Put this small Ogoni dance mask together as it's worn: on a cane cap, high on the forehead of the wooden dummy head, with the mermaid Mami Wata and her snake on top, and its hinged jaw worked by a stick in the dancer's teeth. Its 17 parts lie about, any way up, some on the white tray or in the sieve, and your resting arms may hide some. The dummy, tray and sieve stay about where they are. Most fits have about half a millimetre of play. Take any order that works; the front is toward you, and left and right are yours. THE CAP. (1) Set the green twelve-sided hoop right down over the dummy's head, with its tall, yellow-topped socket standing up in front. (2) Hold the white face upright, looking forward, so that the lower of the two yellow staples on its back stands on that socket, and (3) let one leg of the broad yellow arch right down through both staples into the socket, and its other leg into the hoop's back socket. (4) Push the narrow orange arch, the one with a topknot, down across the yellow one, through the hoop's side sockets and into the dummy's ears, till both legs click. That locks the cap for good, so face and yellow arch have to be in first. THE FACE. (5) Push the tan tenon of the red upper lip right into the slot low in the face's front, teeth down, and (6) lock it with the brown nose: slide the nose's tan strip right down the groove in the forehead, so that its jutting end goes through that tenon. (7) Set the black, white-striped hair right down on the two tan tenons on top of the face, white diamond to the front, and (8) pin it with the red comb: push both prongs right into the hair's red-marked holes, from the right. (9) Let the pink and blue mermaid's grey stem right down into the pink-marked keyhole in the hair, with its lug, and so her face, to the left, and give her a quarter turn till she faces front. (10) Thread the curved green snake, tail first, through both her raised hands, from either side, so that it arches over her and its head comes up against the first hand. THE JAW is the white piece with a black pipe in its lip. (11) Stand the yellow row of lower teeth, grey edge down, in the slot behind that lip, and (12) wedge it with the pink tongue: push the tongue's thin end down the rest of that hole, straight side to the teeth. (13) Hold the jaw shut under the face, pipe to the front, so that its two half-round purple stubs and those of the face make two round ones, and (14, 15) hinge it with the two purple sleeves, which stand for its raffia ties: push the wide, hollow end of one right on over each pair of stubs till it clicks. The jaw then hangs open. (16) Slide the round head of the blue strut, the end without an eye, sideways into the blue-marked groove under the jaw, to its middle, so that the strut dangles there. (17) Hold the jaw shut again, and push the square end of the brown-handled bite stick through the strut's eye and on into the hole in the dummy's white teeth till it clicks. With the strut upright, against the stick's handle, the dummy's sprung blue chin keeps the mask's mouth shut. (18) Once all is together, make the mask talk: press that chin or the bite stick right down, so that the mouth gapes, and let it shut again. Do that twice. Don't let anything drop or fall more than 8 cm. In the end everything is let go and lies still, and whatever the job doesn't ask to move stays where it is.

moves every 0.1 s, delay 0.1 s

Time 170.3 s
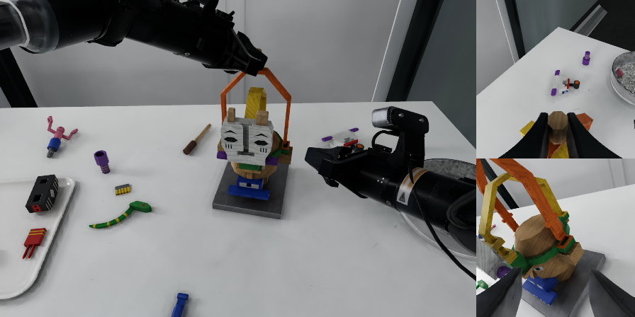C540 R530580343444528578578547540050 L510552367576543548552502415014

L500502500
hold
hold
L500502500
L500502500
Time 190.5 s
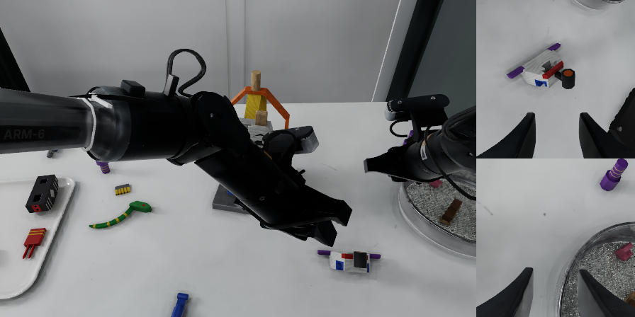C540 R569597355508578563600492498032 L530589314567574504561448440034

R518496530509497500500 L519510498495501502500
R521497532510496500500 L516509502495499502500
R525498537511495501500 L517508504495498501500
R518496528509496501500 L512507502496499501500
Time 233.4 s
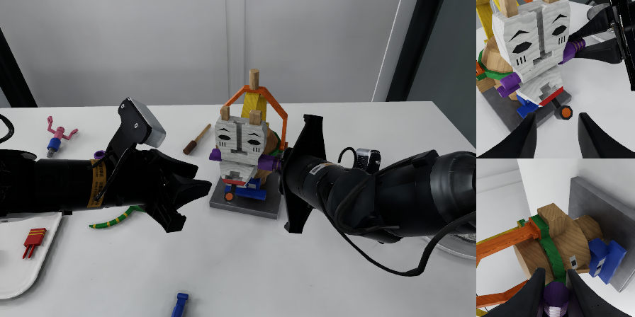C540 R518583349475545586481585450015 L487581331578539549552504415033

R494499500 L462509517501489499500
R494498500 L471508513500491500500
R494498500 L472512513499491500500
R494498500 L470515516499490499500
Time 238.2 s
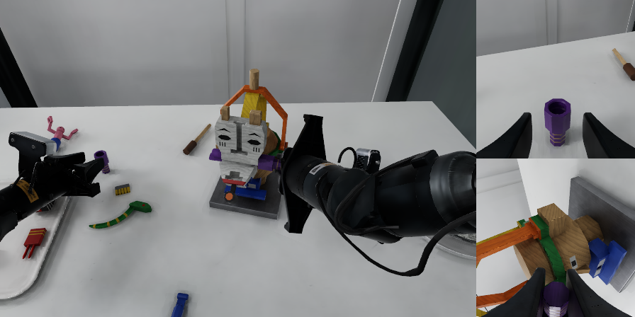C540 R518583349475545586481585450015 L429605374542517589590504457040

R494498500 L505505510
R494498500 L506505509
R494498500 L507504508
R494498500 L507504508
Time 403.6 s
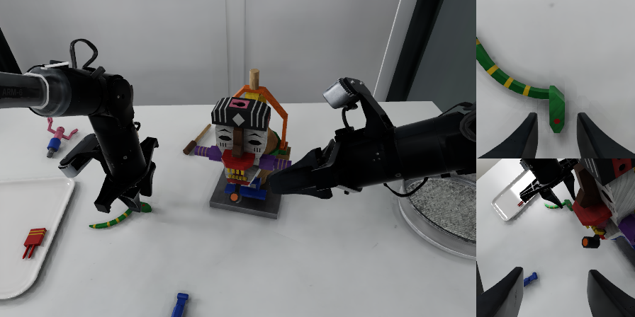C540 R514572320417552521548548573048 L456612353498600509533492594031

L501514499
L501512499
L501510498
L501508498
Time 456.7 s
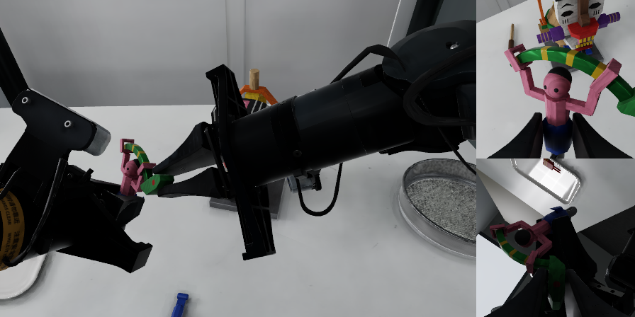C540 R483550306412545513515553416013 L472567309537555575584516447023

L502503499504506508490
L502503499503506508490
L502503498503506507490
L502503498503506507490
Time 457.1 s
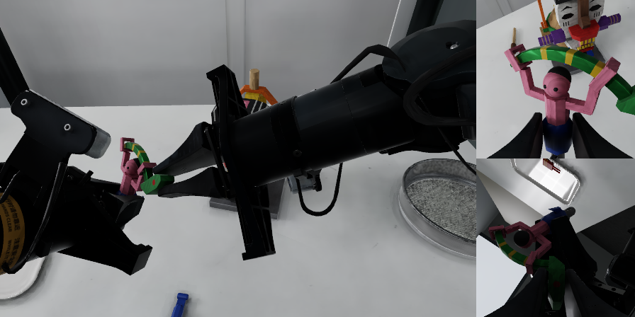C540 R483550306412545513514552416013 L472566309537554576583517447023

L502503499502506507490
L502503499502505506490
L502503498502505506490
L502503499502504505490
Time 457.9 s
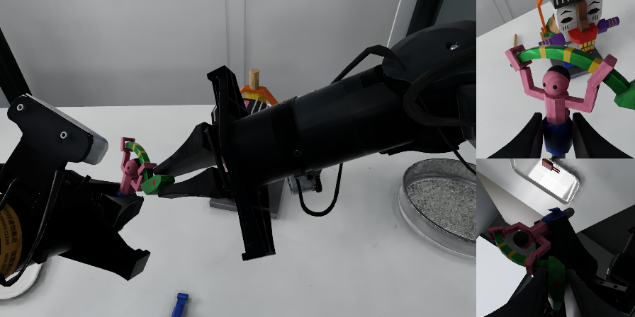C540 R483550306412546513514552416013 L471566309538550578582520447023

L501501500511507508490
L501501500510507509490
L501501500507506509490
L501502499505506508490
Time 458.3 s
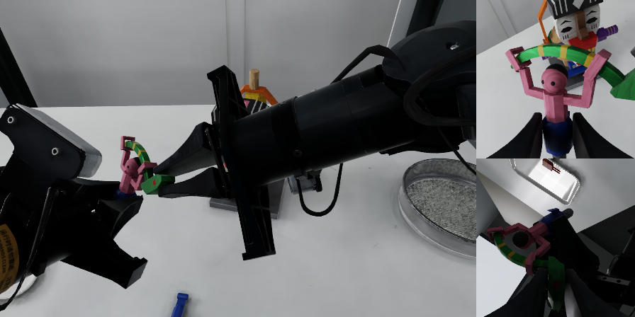C540 R483550306412546513514552416013 L471566309540543581581525447023

L501502499504505508490
L501502499504505508490
L501502499504505508490
L501502499504505507490
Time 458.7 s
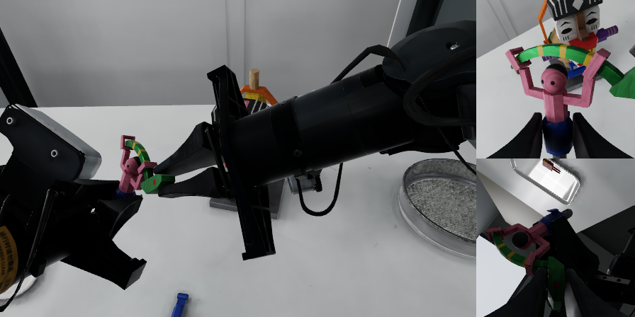C540 R483550306412546513514552416013 L471566310540542581580526446023

L502503499503504506490
L502503499502504505490
L502504498501503505490
L502504498501503505490
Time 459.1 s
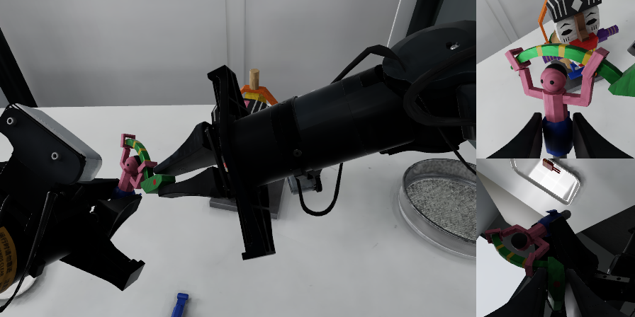C540 R483550306412546513514552416013 L471566310540542581579529446023

R500501500500500500517 L502504498501503505490
R501502499500500500517 L502504498501503504490
R509497499501500500512 L502504498500502503490
R517495498503499498500 L498499503497496494490
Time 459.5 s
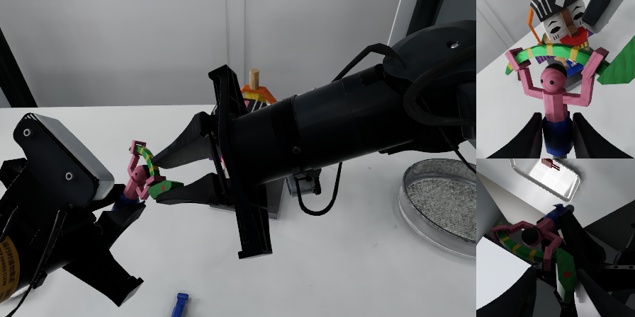C540 R483549306411544513511548413028 L473568308544543579569540440023

R527494498506500496500 L497496504496494492490
R533497498509502495500 L497497504497494493490
R535508497514504490500 L497497503498495494490
R535519495516506486500 L498496503498496496490
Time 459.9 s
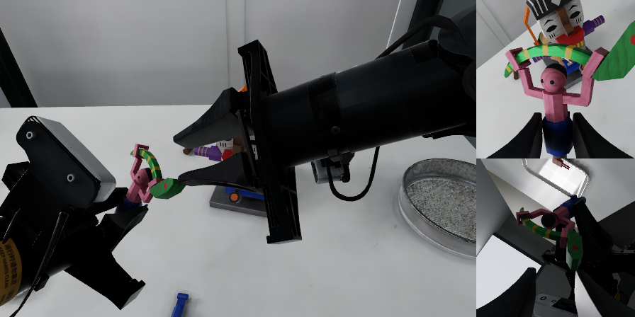C540 R490543306411542518507552415028 L473568308544543579572536441023

R528529494518505482500 L498496503500497498490
R521535496519504481500 L498497502
R509535494521500482500 L498499501
R501532494523497484500
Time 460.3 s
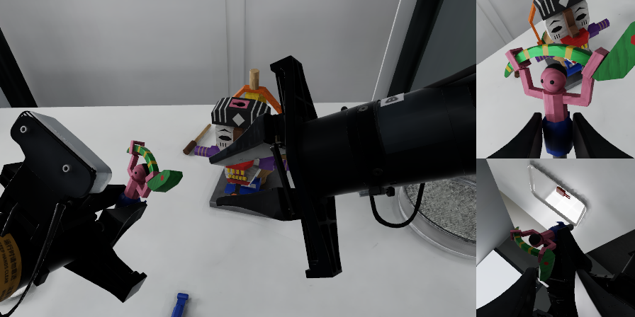C540 R497548303419550531509563423028 L472567309542543580575533443023

R493526495525494487472
R489521495526493489472
R487516495527493492486
R485513496528493493500
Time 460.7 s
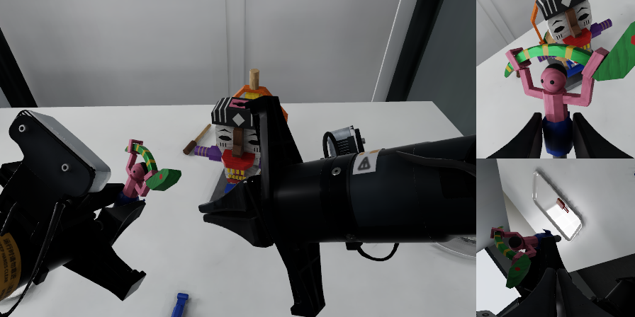C540 R493553299422548539517577439000 L472567309542543580575533443023

R485511497527493494500
R485510497528493494500
R486508497528493495500
R487506498527494496500
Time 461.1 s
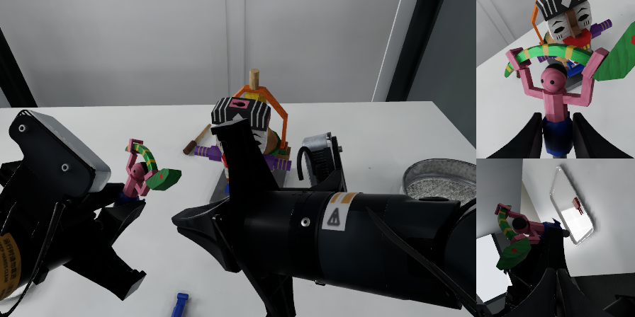C540 R486554296419536547519591462000 L472567309542543580575534443023

R491506499520495496500
R492504498519496496500
R493505498520496497500
R494505498519496496500
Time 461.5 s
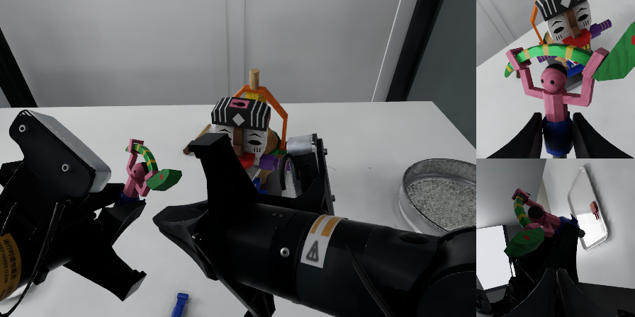C540 R483553295418526550517596478000 L472567309542543580575534443023

R495503503516496496500
R495501506514496495500
R497503504512496495500
R498504503510497495500
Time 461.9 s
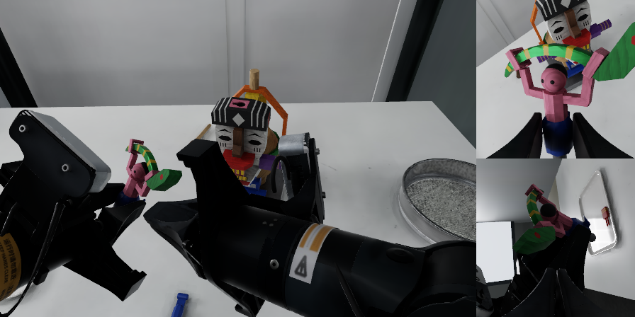C540 R482552296417521551517598487000 L472567309542543580575534443023

R499503501508497495500
R499504500507498495500
R499505499507497495500
R499505499507497495500
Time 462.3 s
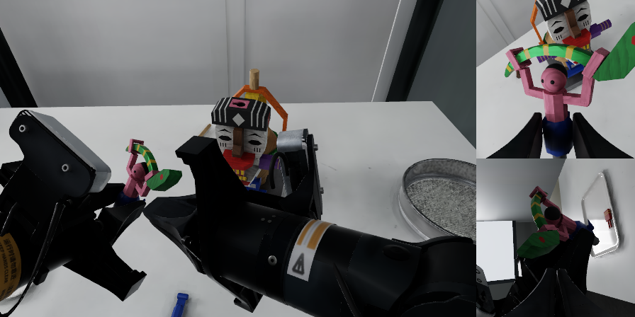C540 R481552296417520551517598489000 L472567309542543580575534443023

R499505499506498496500
R500505500504499497500
R501504500502499498500
R501504499
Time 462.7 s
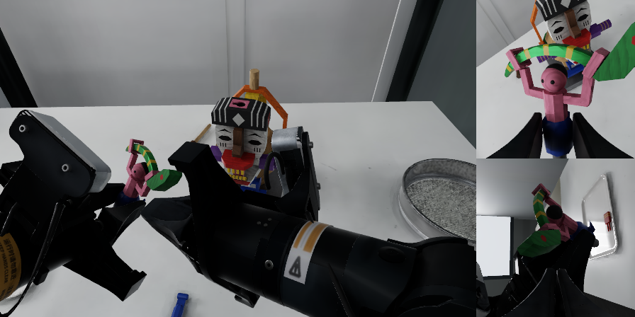C540 R481552296416520551520598494000 L472567309542543580575534443023

R501502499
hold
hold
hold
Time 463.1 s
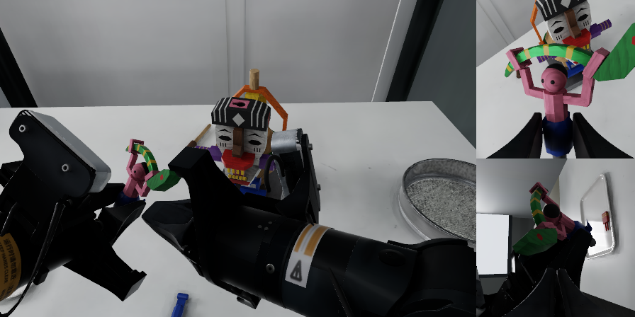C540 R481553296416520550521598495000 L472567309542543580575534443023

R508498496
R516496491
R522494489505499500500
R524492490510498501500
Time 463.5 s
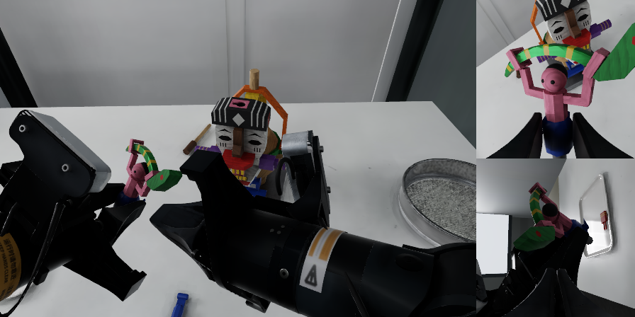C540 R485552294416520550521598496000 L472567309542543580575534443023

R527492500516500501500
R530490510521502501500
R532488521521504501500 L505492501499504495490
R532488525520505500500 L509484503499508491490
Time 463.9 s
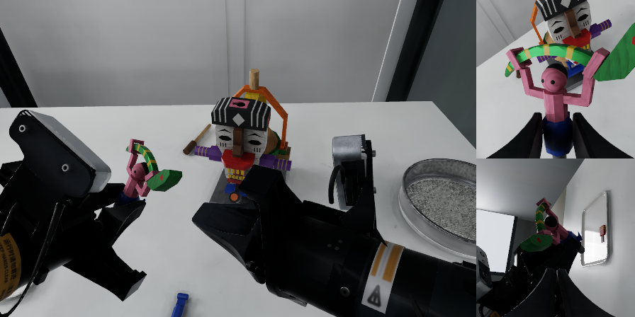C540 R494553295417513554522597511000 L472567309542543580575533443023

R523490519515504500500 L511482502500509491490
R523491520514504498500 L518473503502511489490
R526491524514505497500 L522467506503512488490
R522492521512505497500 L519468507503510489490
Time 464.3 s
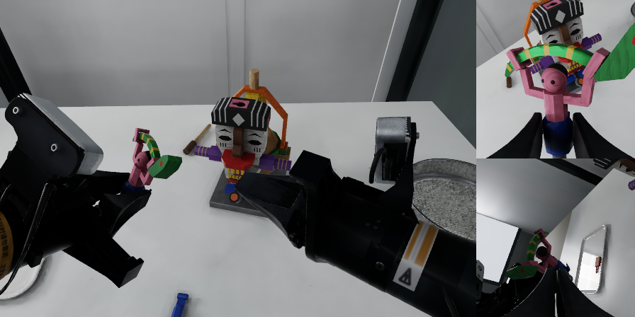C540 R504551305421504562526593527000 L475562311552538576573525437023

R522494521511504494540 L523467509505512490490
R525496524511505492540 L524468512505512491490
R524498523510505491539 L522471512504511491490
R524497524509504490519 L524471514506513492490
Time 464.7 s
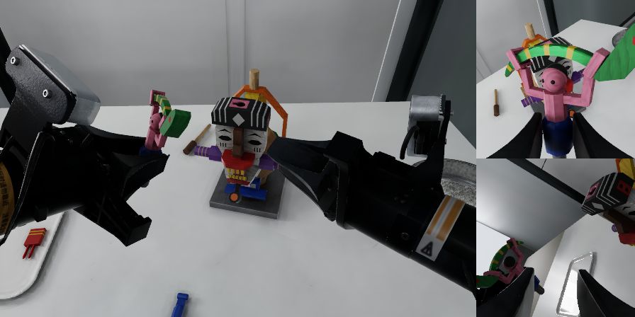C540 R511551311425503567534588534038 L480554314563531571569521431023

R526496526509505489506 L526470518506513491490
R521496523508504491500 L523472517506512491490
R517496519507502491500 L524471519506512490490
R516496518506500491500 L525471523506514489490
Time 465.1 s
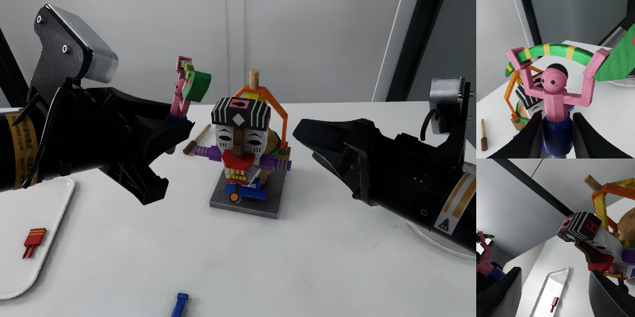C540 R520552320430506572547579539050 L488547321574523564560520423023

R512496514505500492500 L522474521506512490490
R505496508503499496500 L522476523506513490490
R501495504 L523477527506514489490
R500494503 L520479524506513490490
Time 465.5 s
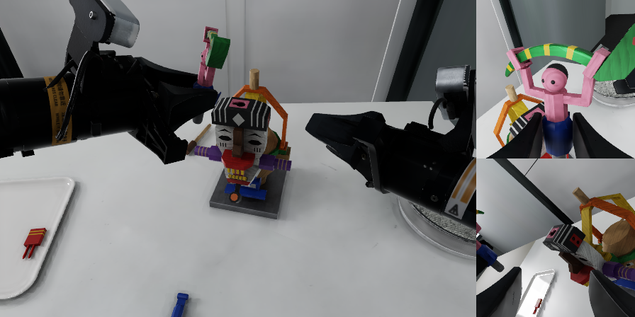C540 R523553322430509571552575541050 L495543330583514554551518416023

R499494502 L519482526506514488490
R499494502 L518484526506515488490
R499494503 L515485523505513489490
R499495502 L512489519504513489490
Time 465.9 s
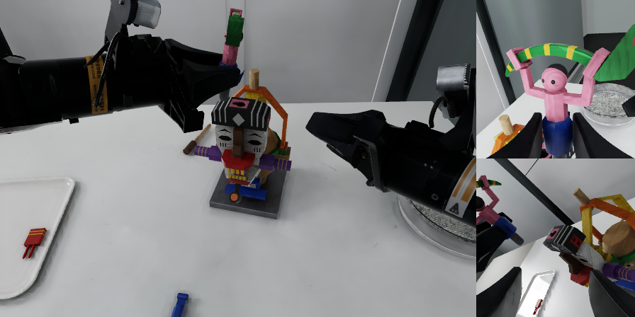C540 R523552323430508571552575542050 L500542340591505542540517410023

R499497501 L509492515504513489490
L507494513504512490490
L504494509504510492490
L502495504504507494490
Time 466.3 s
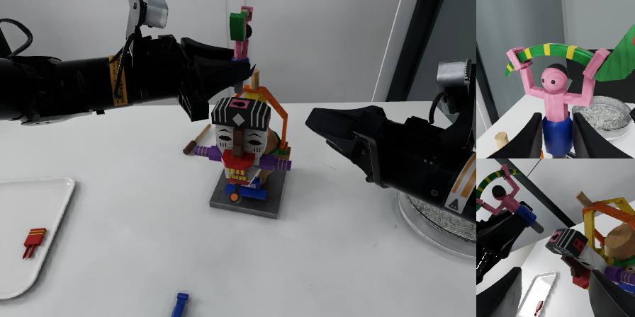C540 R523552323430508571552574542050 L503544345595498532532513406023

L500495500503505495490
L499496499503504495490
L499497500503503495490
L498497500503503495490
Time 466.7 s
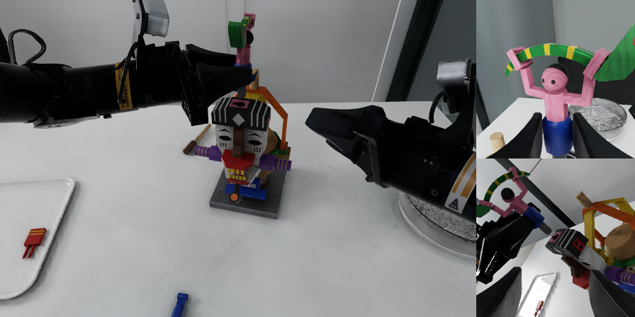C540 R523552323430508571552574542050 L504547345596496527527513405023

L498497501503502495490
L497494501503501495490
L497491500503501495490
L497489500502501496490
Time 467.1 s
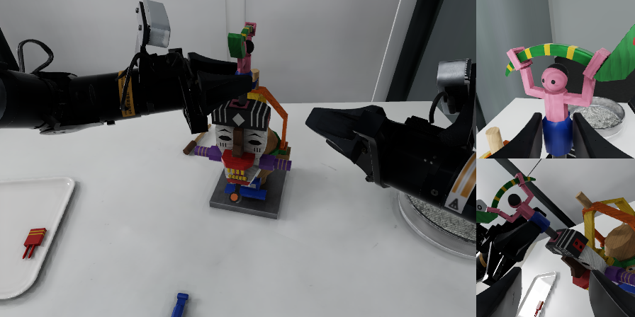C540 R523552323430508571552574542050 L504549345597495525526513404023

L497489500502500496490
L498489500502500496490
L498490500502500496490
L498491500501500497490
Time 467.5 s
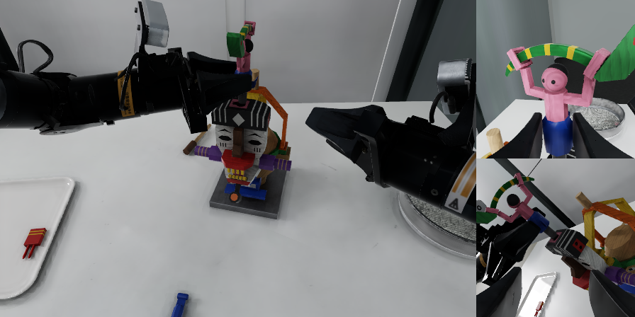C540 R523552323430508571551575542050 L504548345597494525526514404023

L498493500
L499495500
L500496500
L500497500
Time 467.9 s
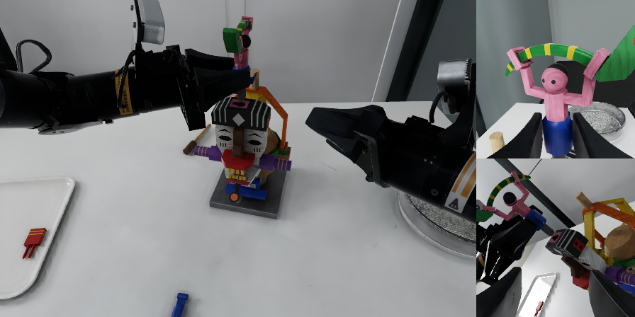C540 R523552323430508571552575542050 L503547346596492525526513404023

L500497499
L500497500
L500498500
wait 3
L499502500499500499490
L498506500
L498506500
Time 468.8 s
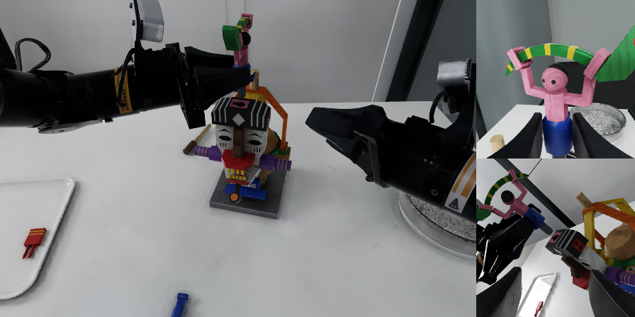C540 R523552323430508571552574542050 L503546346596491525526514404023

L499508500
L500510500
L500510500
L500510500
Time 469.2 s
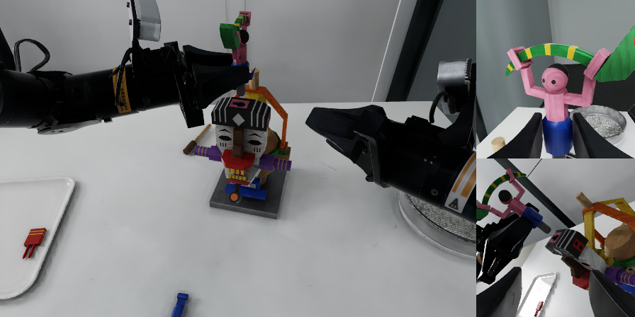C540 R523552323430508571552574542050 L503545346596490525526514405023

L500510500
L500509500
L500509501
L500507501
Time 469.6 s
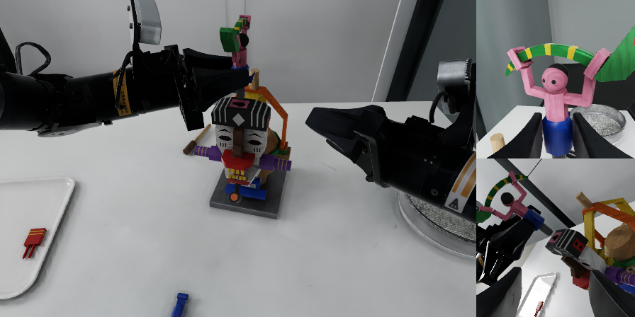C540 R523552323430508571552574542050 L503547345596490525526513404023

L500504500
L500502500
L500503500
L500503500
L500504500
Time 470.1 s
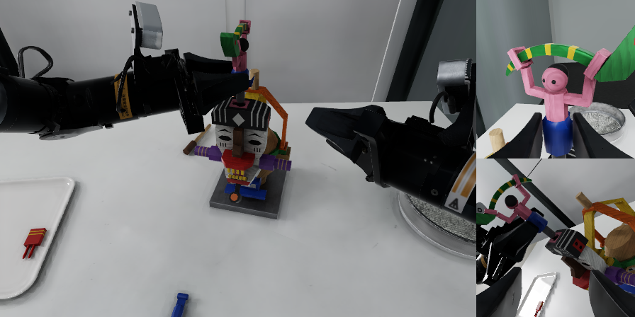C540 R523552323430508571552574542050 L503548346596491525526513404023

L500504500
L501507500
L501509501
L501509501
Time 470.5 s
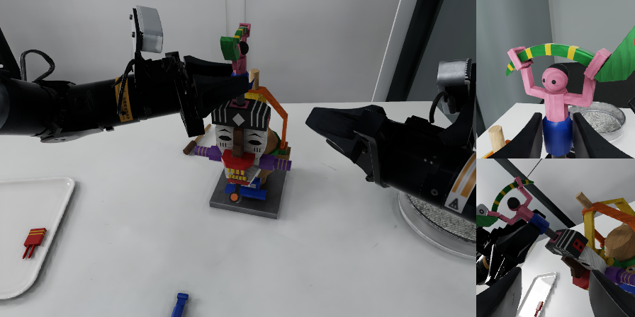C540 R523552323430508571552574542050 L503550346596490525526513404023

L501509500
L501510500
L501510500
L501509500
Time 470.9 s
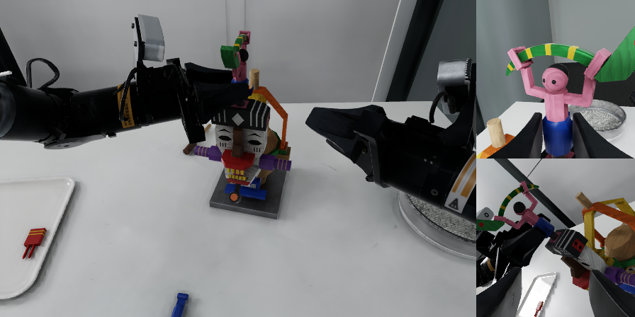C540 R523552323430508571552574542050 L503552346596490525526513404023

L501509500
L501509500
L501511500
L501511501
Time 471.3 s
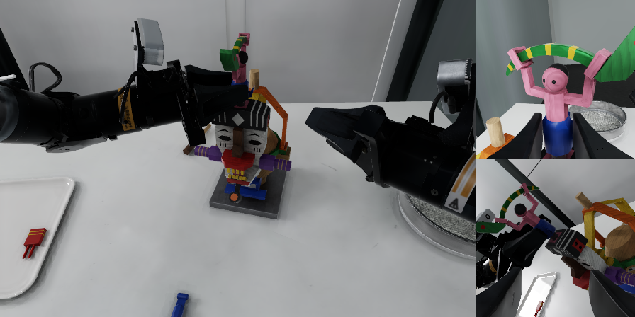C540 R523552323430508571552574542050 L503552346596489525526514404023

L501510501
L501510501
L501510501
L501510501
L501510501
L501510501
L501509501
L500508501
L500500500500500500490
hold
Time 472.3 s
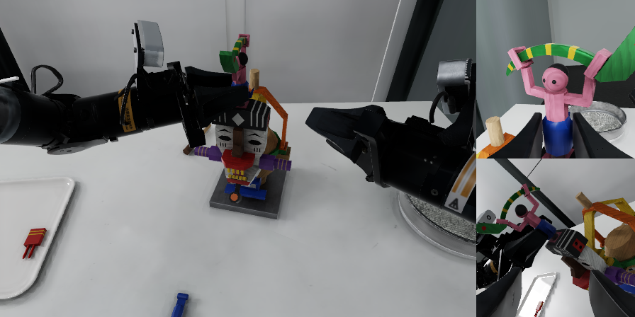C540 R523552323430508571552574542050 L503552346596488525526513404023

hold
hold
L500497500
L500494499
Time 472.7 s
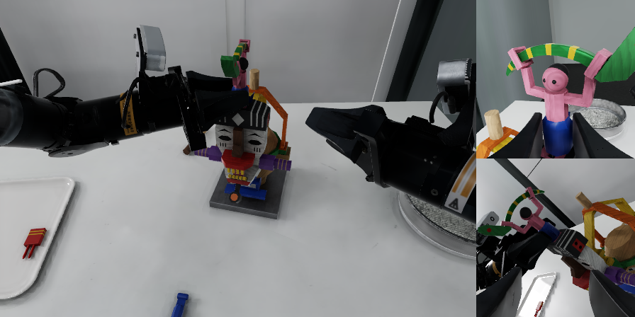C540 R523552323430508571552574542050 L503554346596490525526512404023

L500494499
L500494499
L500497500501494499490
L500500501500488499490
L499500502500483499490
L499499502500482498490
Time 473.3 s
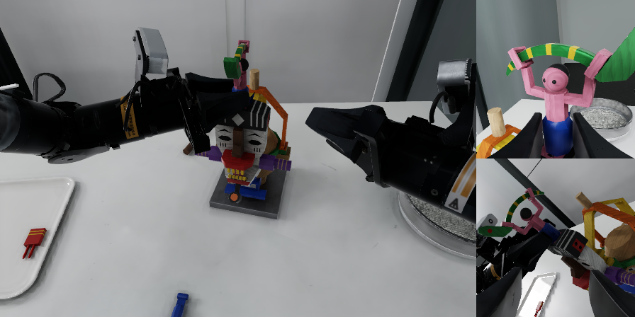C540 R523552323430508571552574542050 L503554346594489532533513407023

L499499502500481498490
L498499503500481499490
L498499503499481499490
L498499502499481499490
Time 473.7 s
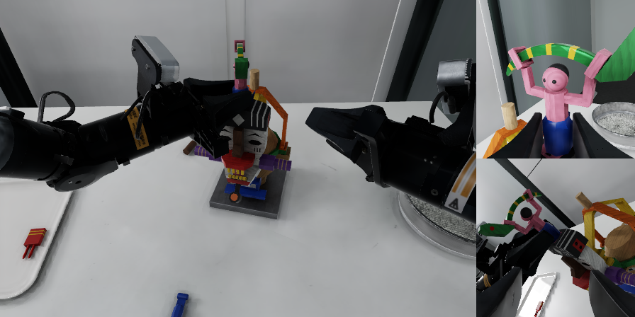C540 R523552323430508571552574542050 L503554346586489550552512415023

L498499502499481499490
L497499502499481499490
L497500502499482499490
L497500502500483498490
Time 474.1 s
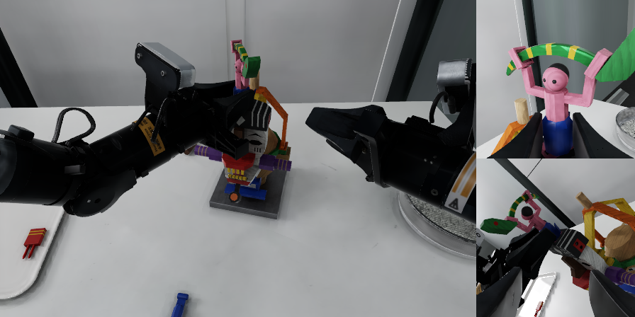C540 R523552323430508571552574542050 L504554347573489567568512428023

L497500502500482498490
L496500502499481499490
L496500502499481499490
L496500502499481499490
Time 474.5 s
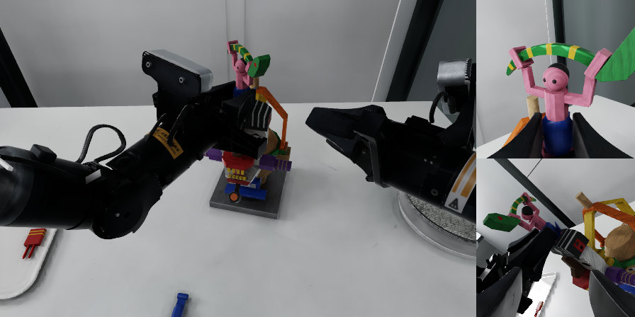C540 R523552323430508571552574542050 L504554347557489581582511444023

L497499502500481499490
L497499503500480499490
L496499503500480499490
L496499502500480498490
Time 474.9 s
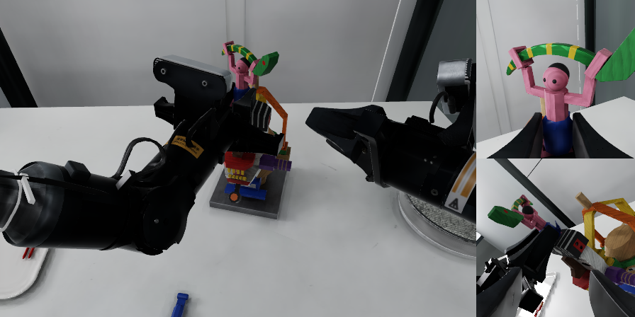C540 R523552323430508571552574542050 L504554347542489590591510459023

L496499502500480499490
L496499502500480499490
L496499502500480499490
L496499501500481499490
